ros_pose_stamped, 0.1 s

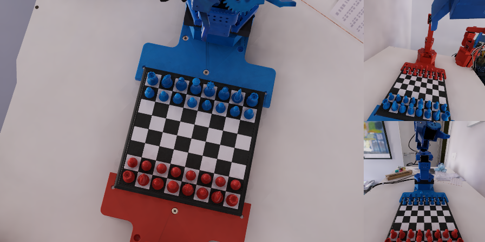R 106 10 207, 73 1 -68, 9 -99 9, 86. Camera 329 11 701, -23 -5 -97, -20 98 0
pose: {position: {x: 0.1056, y: 0.0097, z: 0.2073}, orientation: {x: 0.914, y: 0.061, z: 0.400, w: 0.021}}
gripper: {position: 0.0856}

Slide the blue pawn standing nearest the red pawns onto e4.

pose: {position: {x: 0.1150, y: 0.0088, z: 0.2000}, orientation: {x: 0.921, y: 0.061, z: 0.384, w: 0.020}}
gripper: {position: 0.0706}
